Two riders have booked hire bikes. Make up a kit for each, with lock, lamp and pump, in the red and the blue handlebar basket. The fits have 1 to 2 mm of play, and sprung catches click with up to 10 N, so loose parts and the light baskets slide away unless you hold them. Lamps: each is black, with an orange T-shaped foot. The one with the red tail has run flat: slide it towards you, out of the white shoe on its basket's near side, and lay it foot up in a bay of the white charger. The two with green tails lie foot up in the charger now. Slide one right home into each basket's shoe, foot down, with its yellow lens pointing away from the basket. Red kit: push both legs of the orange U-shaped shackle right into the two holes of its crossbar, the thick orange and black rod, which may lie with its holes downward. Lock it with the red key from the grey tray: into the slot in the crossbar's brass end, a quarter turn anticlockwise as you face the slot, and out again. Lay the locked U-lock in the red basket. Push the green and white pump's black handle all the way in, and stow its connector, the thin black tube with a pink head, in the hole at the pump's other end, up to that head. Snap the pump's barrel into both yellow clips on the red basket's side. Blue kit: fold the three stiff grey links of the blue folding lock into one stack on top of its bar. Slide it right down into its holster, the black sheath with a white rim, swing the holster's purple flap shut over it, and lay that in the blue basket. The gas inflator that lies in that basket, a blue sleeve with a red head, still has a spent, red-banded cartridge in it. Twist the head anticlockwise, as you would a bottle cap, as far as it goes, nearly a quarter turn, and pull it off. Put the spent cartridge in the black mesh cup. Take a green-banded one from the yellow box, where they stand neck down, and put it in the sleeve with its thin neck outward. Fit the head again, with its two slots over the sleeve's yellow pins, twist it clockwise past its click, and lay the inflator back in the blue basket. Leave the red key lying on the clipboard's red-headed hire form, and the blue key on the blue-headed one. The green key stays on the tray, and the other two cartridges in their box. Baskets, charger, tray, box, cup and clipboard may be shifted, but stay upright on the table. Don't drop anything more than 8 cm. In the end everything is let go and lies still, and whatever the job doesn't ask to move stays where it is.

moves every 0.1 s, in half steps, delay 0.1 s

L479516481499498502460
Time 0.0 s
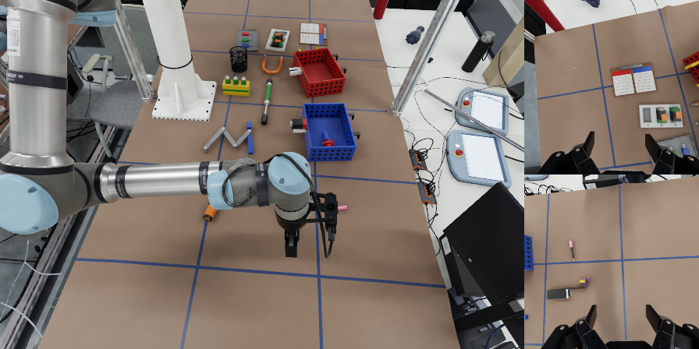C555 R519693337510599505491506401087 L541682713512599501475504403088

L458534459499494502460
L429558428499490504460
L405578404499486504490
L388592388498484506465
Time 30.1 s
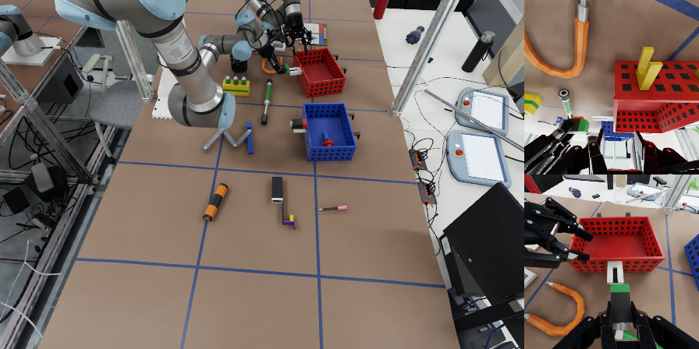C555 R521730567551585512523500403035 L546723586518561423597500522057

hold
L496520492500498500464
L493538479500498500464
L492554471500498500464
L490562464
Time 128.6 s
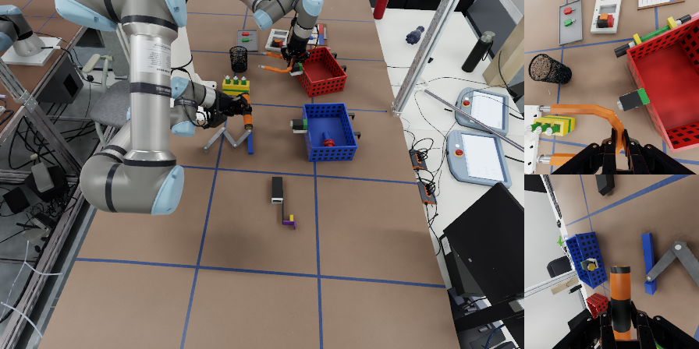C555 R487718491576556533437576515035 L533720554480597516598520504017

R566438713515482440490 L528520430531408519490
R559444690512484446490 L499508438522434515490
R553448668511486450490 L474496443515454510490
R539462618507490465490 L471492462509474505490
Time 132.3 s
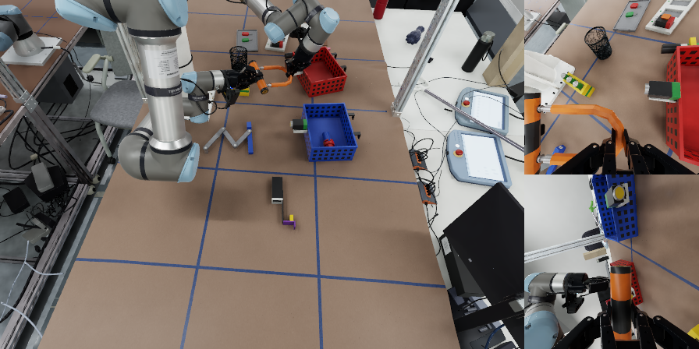C555 R497708525586525545464592517035 L530720541461591517585528545017

L509506505
L508502503
L506500502
L505500504
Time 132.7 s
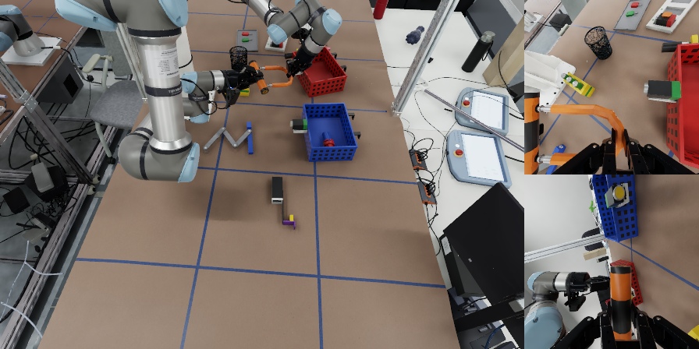C555 R497708525586525545464592517035 L530721541460590516585529545017

L505500504
L503500502
hold
hold
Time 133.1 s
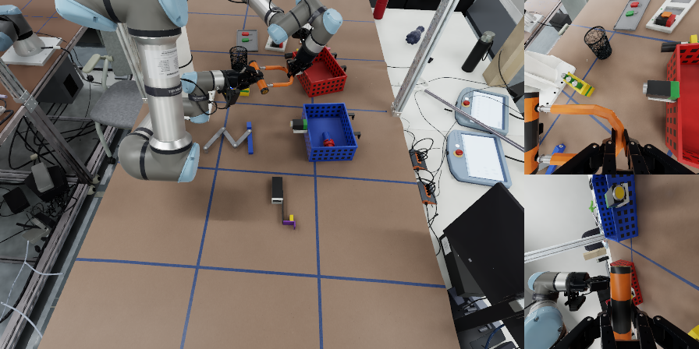C555 R497708525586525545464592517035 L531720541460590516584529545017

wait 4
L496502499499500504490
L491504495498500506490
L488502493498500506490
L486498492
L485496490
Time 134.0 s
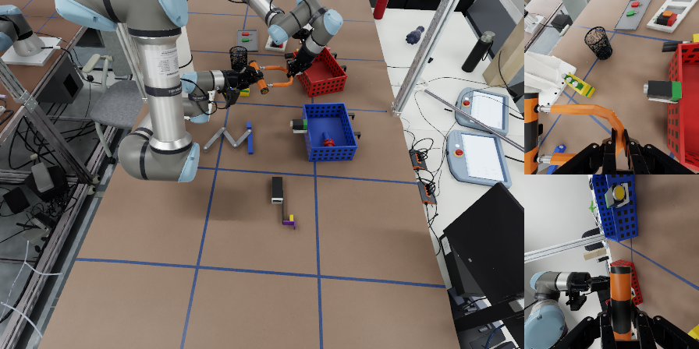C555 R497708525586525545464592517035 L530721541458590516584531545017

L483494489
L480492487
L478492485
L477492484
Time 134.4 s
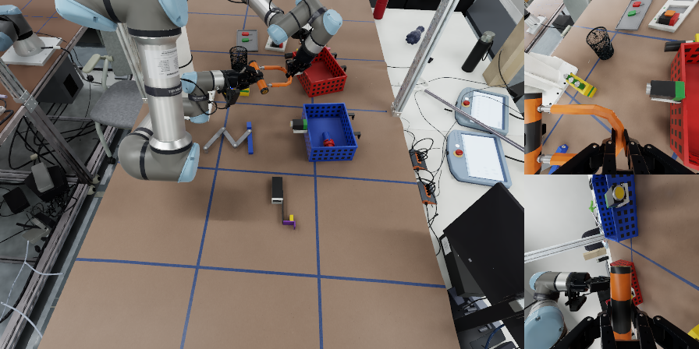C555 R497708525586525545464592517035 L529720541458589516584532545017

L474492484
L471492482
L466490478
L500500500500500500490
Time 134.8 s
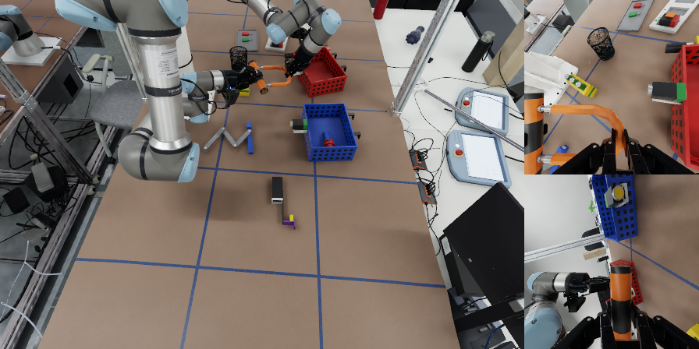C555 R497708525585525545464592517036 L527720540458590516584531545017

L500500500
R504498501
R504498501
R506498502
R506498502
R504500501
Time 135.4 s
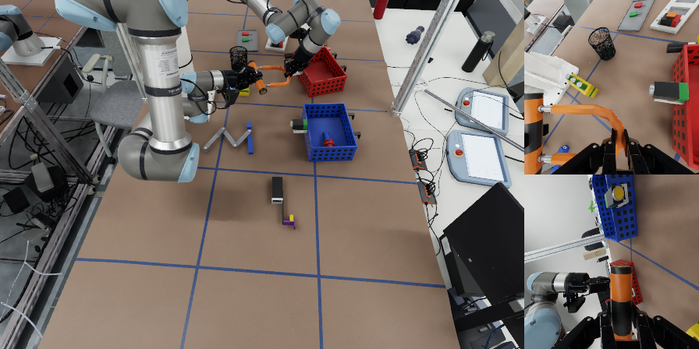C555 R497708525585525545464592517036 L527720541459590516584531545016

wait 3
L509504502498500503490
L520508503496500505490
L519508502496500505490
L518508504
L512504502
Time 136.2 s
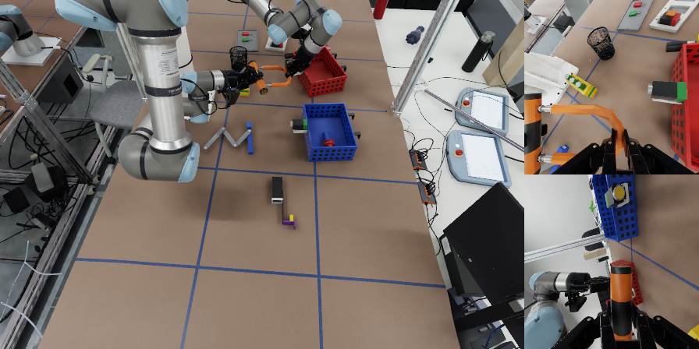C555 R497708525586525545464592517036 L529721541457589515583532545016

L507502501
L506500499
L504498498
hold
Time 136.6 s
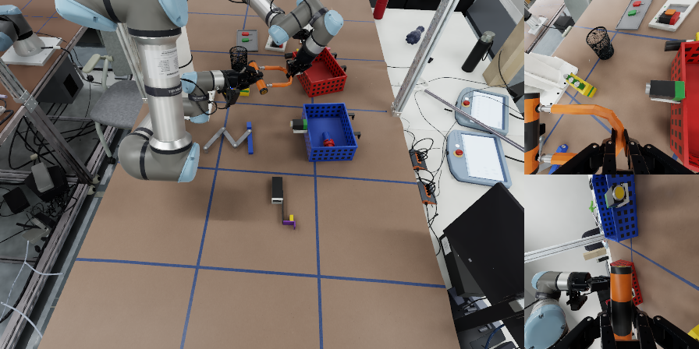C555 R497708525586525545464592517036 L530721541457589515583533545016

hold
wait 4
L497498498501502498490
L497494495504504495490
L493492492504504495490
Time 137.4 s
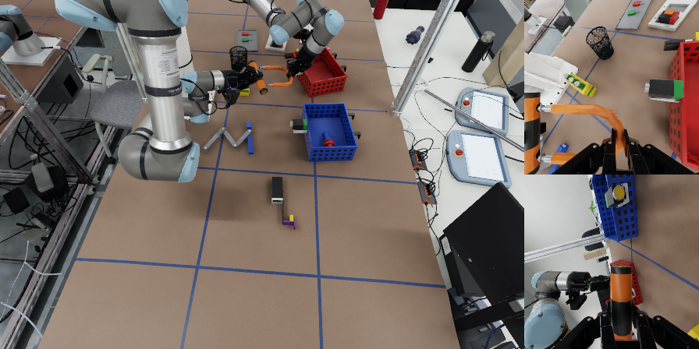C555 R497708525586525545464592517036 L530721541457589515583533545016

L487492490
L483494489
L482494491
L480496489
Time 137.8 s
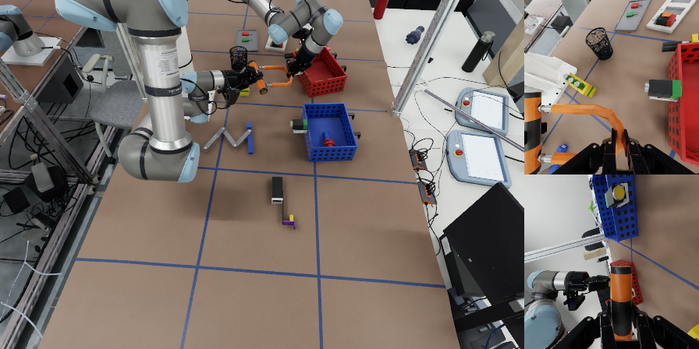C555 R497708525586525545464592517036 L529719540459590517585531544017

L477496490
L476496489
L473494489
L468494485
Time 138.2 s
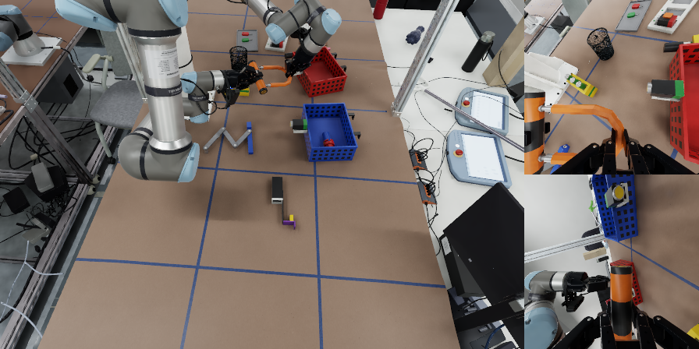C555 R497708525585525545464592517036 L528719539460590517585530544017

L465494483
L461494479
R504498498 L500500500500500500490
R506498499
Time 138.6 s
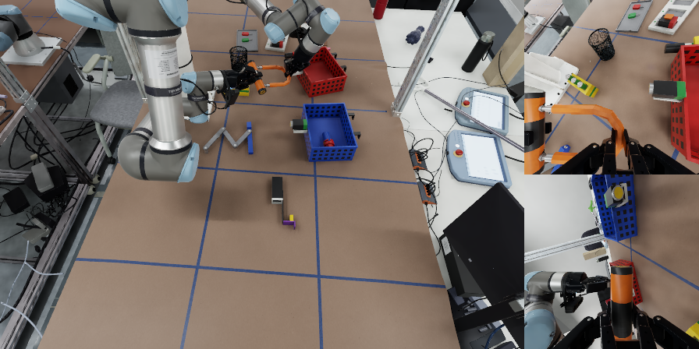C555 R496708525585525546464592517036 L527718539460590517585529544016

R507498501
R507498501
R507498501
R506500499
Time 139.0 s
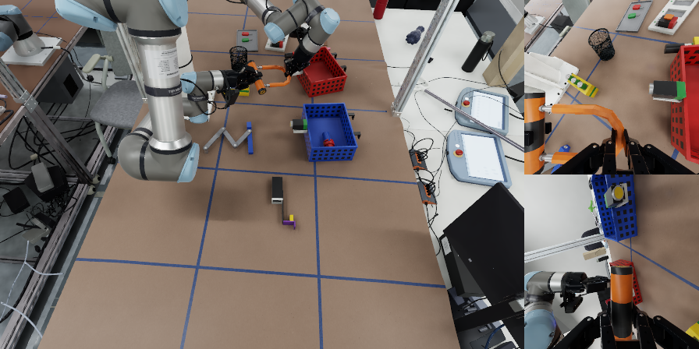C555 R497708525585525545464592517036 L527718539460590517585529544016

R504500501
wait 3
L497500498
L500506500498500503490
L503510502498500506490
L506516505495498509490
L509520507496498512490
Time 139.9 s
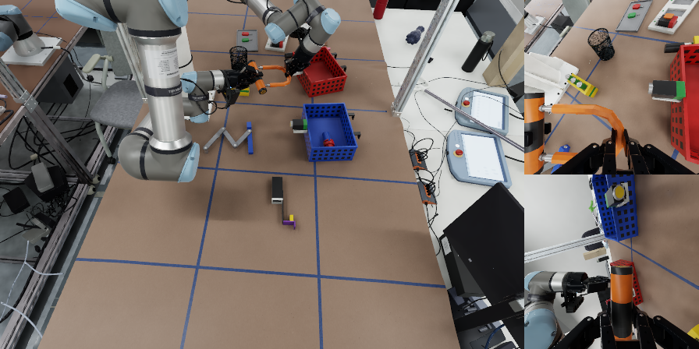C555 R497708525586525545464592517036 L528719539459589517584531544016

L511516506497498508490
L509510505498498506490
L505506504
L503502502
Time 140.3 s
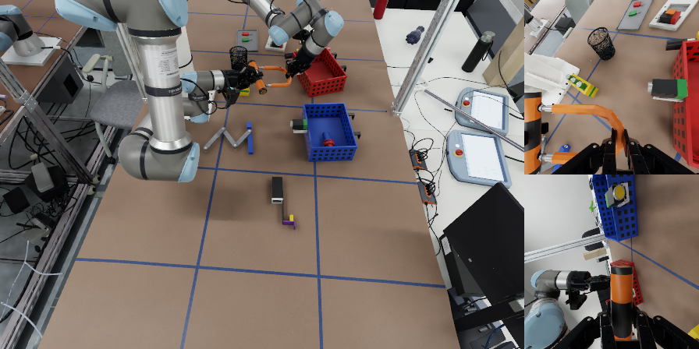C555 R497708525586525545464592517036 L529721540455588515583534544016

hold
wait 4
L500496497500504497490
L501492493502506494490
L496492492502506494490
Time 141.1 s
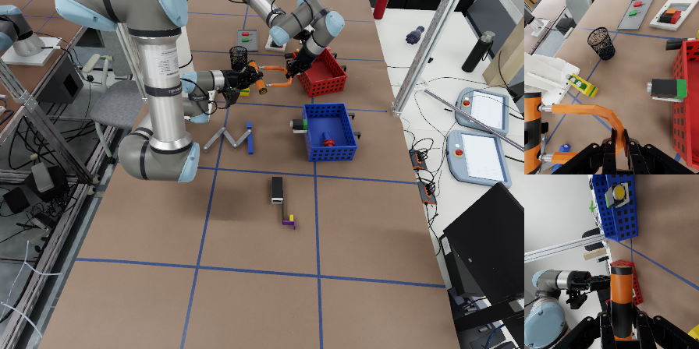C555 R497708525586525545464592517036 L529721540456588515583534544016

L492490488501504496490
L484494488
L482494488
L480494489
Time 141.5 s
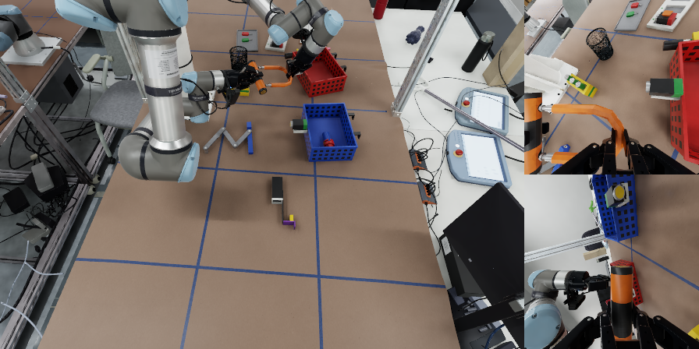C555 R497708525586525545464592517036 L529720539457589516584532543017

L477494490
L476494489
L472496488
L468496485
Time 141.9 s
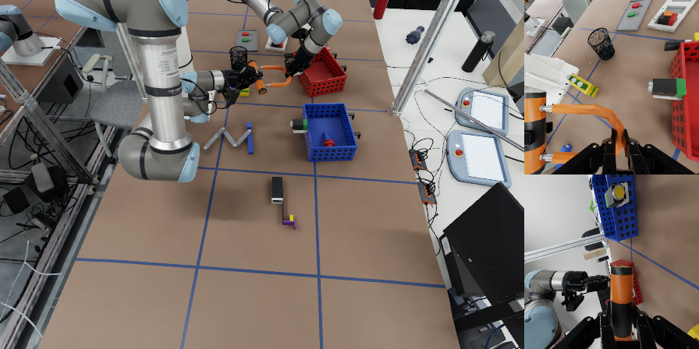C555 R497708525585525545464592517036 L528719539458589517585532543016

L464494481
R504498498 L461494479
R504498498 L500500500500500500490
R504498498
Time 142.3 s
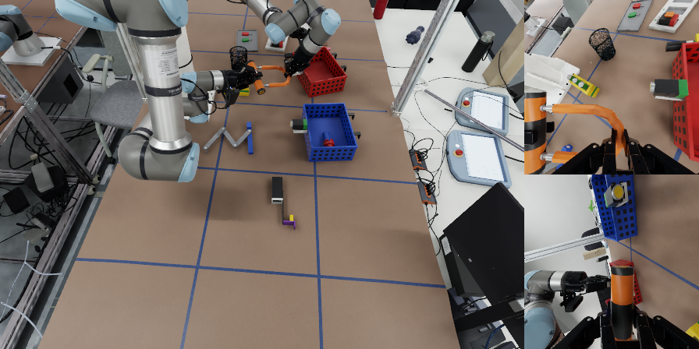C555 R497708525585525545464592517036 L527718539458589517585531543016

R505498497
R505498497
R505498497 L504502501
R504498498 L508502503
R504498498 L513506506
R504496498501502498490 L518508509498500503490
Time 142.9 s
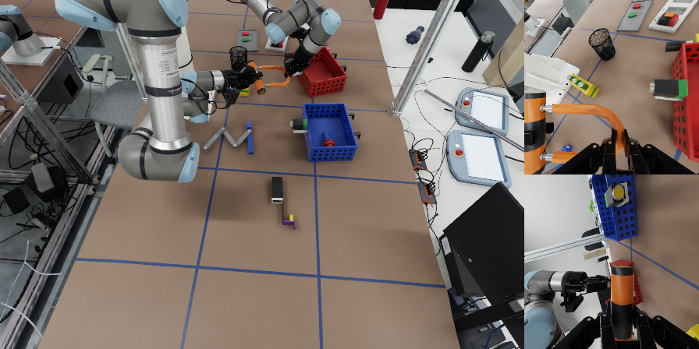C555 R497708525585525545464592517036 L527719539458589517585531543016

R508492499501502496490 L514512508495498509490
R511488499503504492490 L508516506495496516490
R517482498503504490490 L501522506491492524490
R520478498506504487490 L496526505489490530490
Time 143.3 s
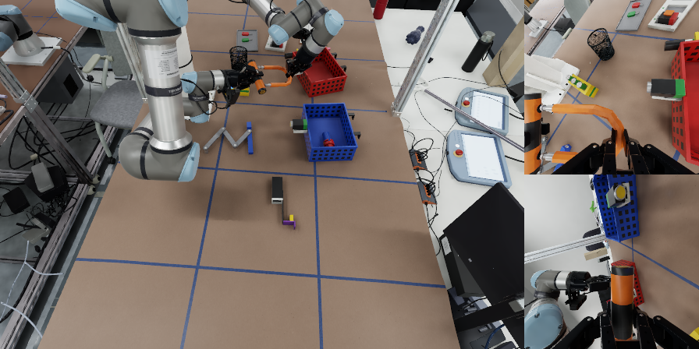C555 R498707525586523545466592518036 L529720540454588515583536543016

R522476497505506484490 L495530503488488534490
R524474499505506484490 L495534506486488537490
R522476497506506487490 L498530506488488534490
R520480498504504488490 L499526504489490530490
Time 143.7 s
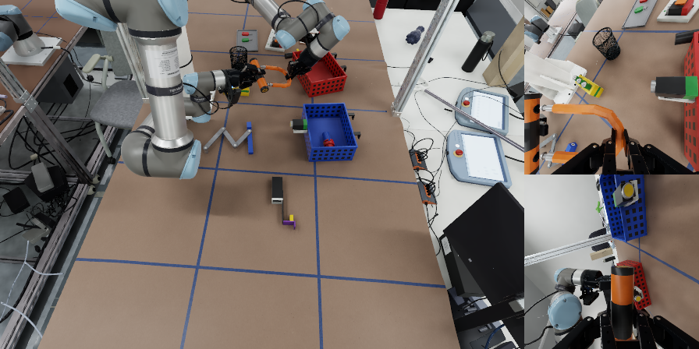C555 R501704524589517543472594520036 L528724541442581508574549545016

R514486498503504492490 L500518503492492519490
R508492499502502494490 L500512503494496513490
R503496500 L500506500497498508490
hold
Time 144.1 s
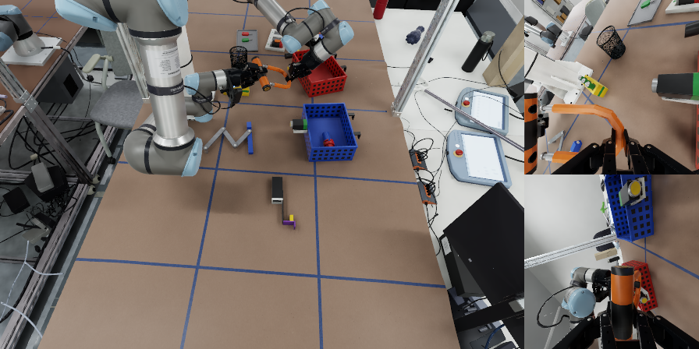C555 R502702524590513542476594522036 L528726541435576504569557545016

hold
hold
hold
hold
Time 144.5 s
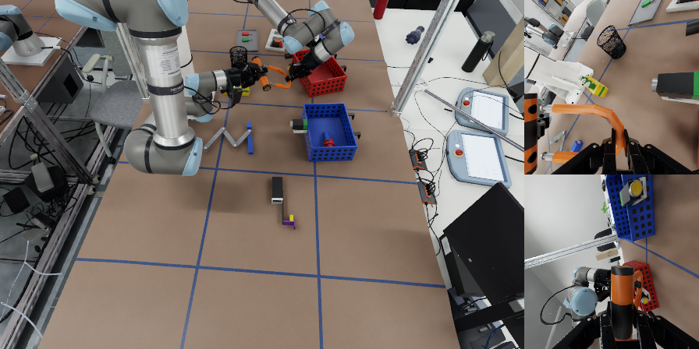C555 R503702524590513542476595522036 L528726541434575503568558545017

hold
L493496499501496498490
L487492497500492497490
L484488495501490496490
L482490493500492497490
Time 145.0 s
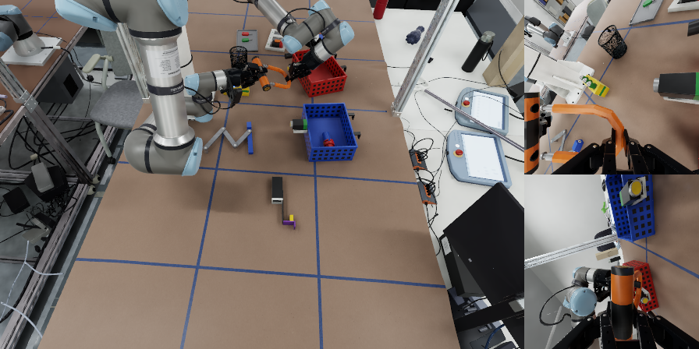C555 R502702524590513542476595522036 L528725541435576502568557547017

L481490492500494497490
L481490492
L479492491
L480492489
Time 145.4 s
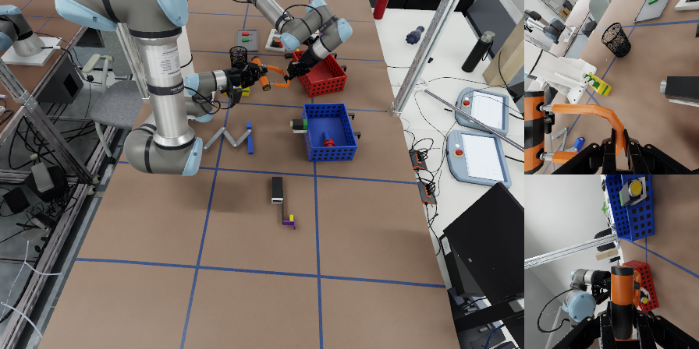C555 R502702524590513542476595522036 L526723540436576500567556548017

L479492488
L477490487
L472488483
L469484478
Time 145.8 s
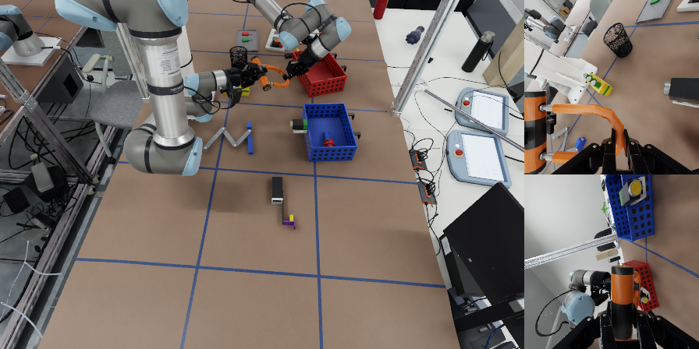C555 R502702524590513542476595522036 L525723539436577500567556549017

L471484479
L469484481
L474488484
L480492489
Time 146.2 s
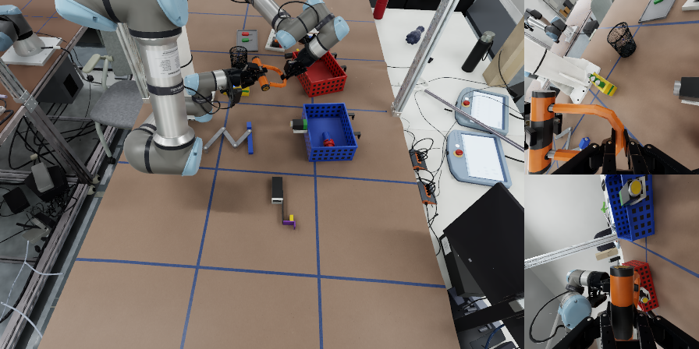C555 R502702524590513542476594522036 L522721537436577500567556548017

L485496490
L487498490
L487498490
L487498490
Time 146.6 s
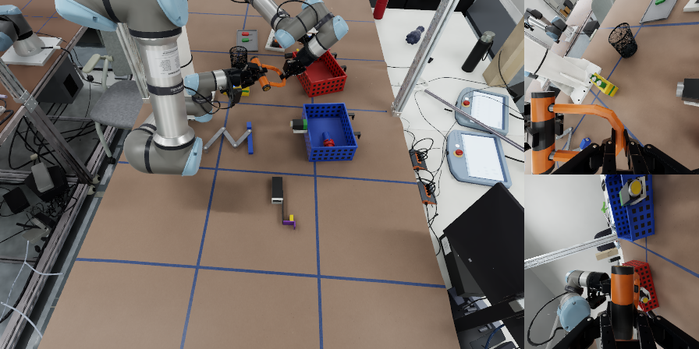C555 R502702524590513542476594523036 L522720537436577501567556549017

L489498491
L489498491
L494500495500500500526
L500500500501500498526
L500500500501500498526
L500500500500500500526
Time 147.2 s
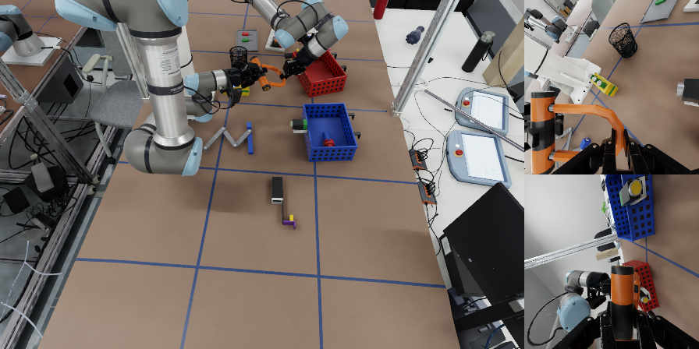C555 R502702524590513542476594522035 L522720537436577501567555549018

L500500500500500500525
L499502502500500500508
L520476501
L542450502
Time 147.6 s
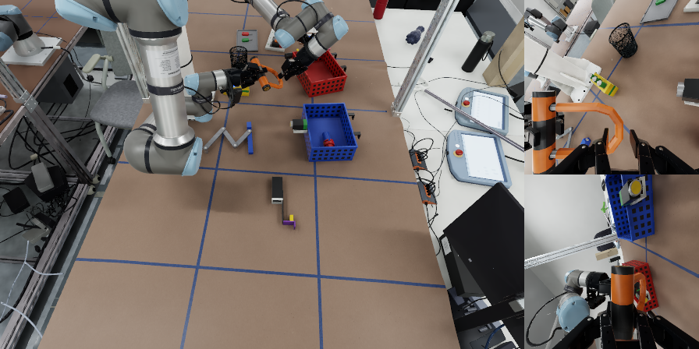C555 R502702524590513542476595522035 L522719537436577501567555549042

L542440531498512496500
L535438559496524492500
L501464608493546487500
L468488646489562481500
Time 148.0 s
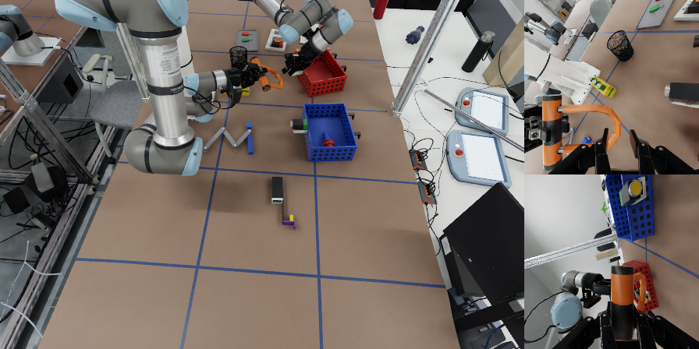C555 R502702524590513542476595522035 L526713541438578504571555544042

L441512680487576477500
L424526698486584476500
L413534706486588476500
L409538711484590475500
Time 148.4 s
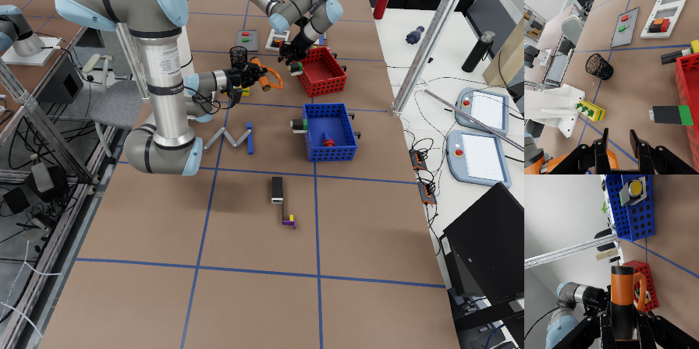C555 R502702524590513542476595522035 L520715563449584517586549516042

L408538713484590475500
L406538711486590473500
L407538710486590473500
L407536710486590473500
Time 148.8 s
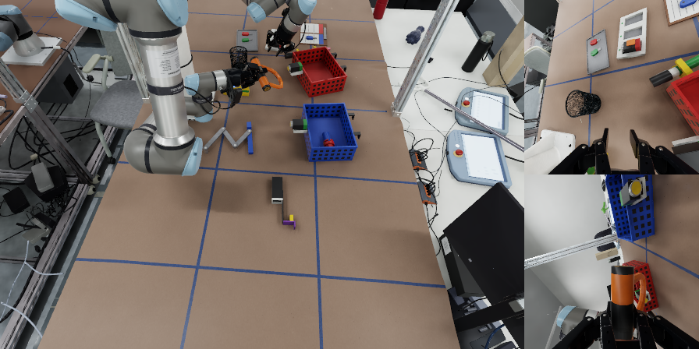C555 R502702524590513542476595522035 L509720588467590528590539480042

L408536708486592473500
L407534707484592475500
L408532705483592474500
L408530705483590474500
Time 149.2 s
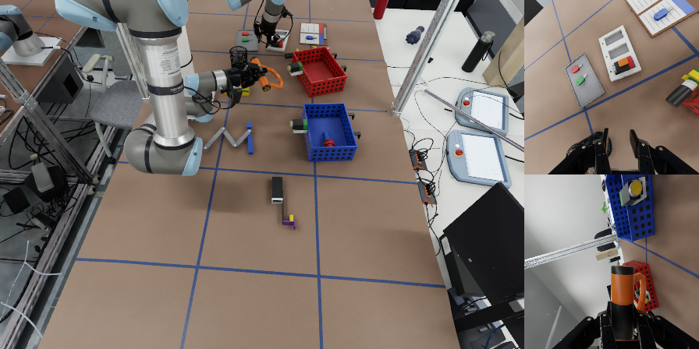C555 R502702524590513542476595522035 L496726617491595530577526441042

L408530703483590474500
L408528703484590472500
L408528703484590472500
L409526701484590472500
